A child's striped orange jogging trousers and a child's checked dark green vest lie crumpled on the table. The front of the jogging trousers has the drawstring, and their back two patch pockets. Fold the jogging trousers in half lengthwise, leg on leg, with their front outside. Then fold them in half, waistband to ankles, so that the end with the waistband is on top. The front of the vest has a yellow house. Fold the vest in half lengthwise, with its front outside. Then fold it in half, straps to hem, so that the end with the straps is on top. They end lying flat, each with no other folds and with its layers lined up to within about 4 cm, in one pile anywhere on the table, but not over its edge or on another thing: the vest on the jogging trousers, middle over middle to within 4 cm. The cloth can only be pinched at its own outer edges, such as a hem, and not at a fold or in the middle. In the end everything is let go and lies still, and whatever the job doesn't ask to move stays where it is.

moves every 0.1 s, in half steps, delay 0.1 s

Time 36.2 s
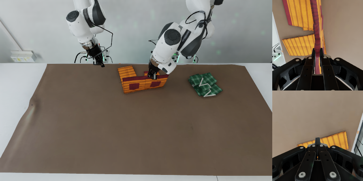C554 R449682429525597500507498600000e405588542 L521675400481594527506529404011e599592481

L522562376516502496490
L522570378514502496490
L524576382514502496490
L526584388512502496490
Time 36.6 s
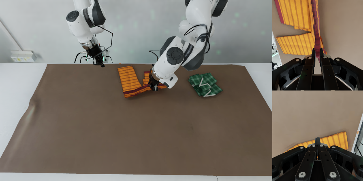C554 R449682429525597500507498600000e405588542 L522683386480592534508536407011e595602465

L528592392510502496490
L528592400508502496490
L530592408506502496490
L530586416
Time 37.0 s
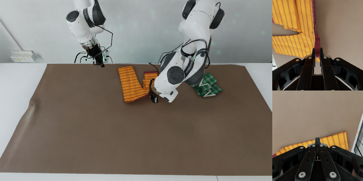C554 R449682429525597500507498600000e405588542 L522691377480591537509539408011e592611456

L532580424
L532566438502502496490
L534560444
L536554450
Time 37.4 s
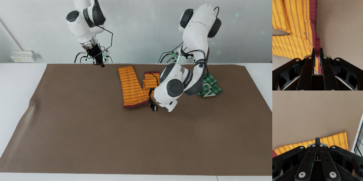C554 R449682429525597500507498600000e405588542 L521698370479590538510540409011e590618450

L536552454
L536552458
L536550460
L538550462
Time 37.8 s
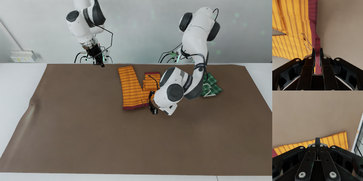C554 R449682429525597500507498600000e405588542 L521701368479590537510540409011e589622448

L538550462
L538550462
L538546466
L538542468
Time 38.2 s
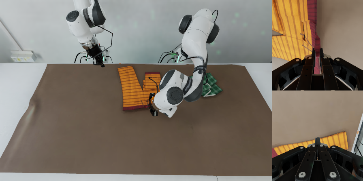C554 R449682429525597500507498600000e405588542 L521703366479590538510540409011e589624446

L538538472
L538534474
L538534474502504496490
L538534476502504496490
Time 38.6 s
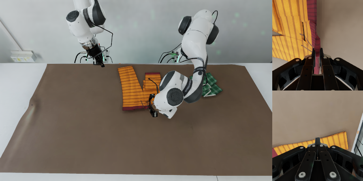C554 R449682429525597500507498600000e405588542 L522704365480590538510540409011e589626445

L530532476
L520524480
L510520486
L502520492
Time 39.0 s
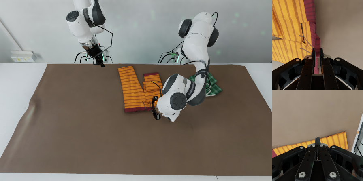C554 R449682429525597500507498600000e405588542 L526706363481590539509541409011e589629443

L498518498
L498518500
L498518500
L498518500
L498518500
L498516500
L498516500
L498516500
L496516500
L496516500
L496516500
L498516500
L498516500
R500500500502500500540 L498516500498500498529
